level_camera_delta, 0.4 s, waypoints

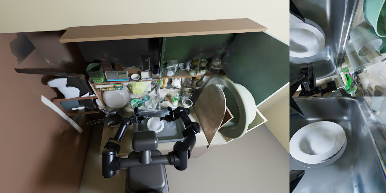R 196 1232 602, -61 79 -4, 78 62 6, 107. L 18 1161 624, 69 59 42, 68 -73 -9, 107. Camera 1343, -1 78 63, 100 1 0

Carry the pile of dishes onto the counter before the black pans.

R500500500500500500500 L509572453455501515500
